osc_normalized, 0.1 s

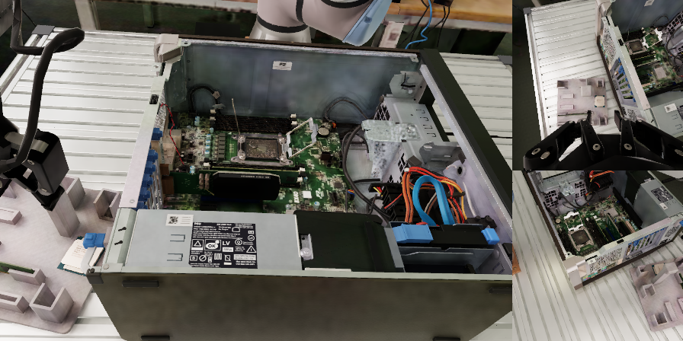R 561 -305 179, -16 6 -99, 27 96 2, 52. Camera 810 -105 492, -67 7 -73, 2 100 8

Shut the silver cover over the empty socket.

[-0.014, 0.020, 0.026, -0.004, -0.007, -0.031, 0.77]
